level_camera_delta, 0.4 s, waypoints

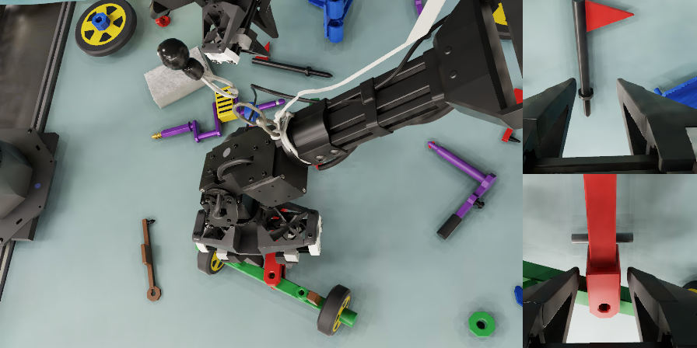R -169 661 153, 0 98 -18, 100 -1 -10, 33. L -171 645 484, 30 95 -5, 37 -7 92, 28. Camera 707, -25 89 37, 96 27 0

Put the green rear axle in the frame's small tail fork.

R500500500500500501499 L498506490500500501499
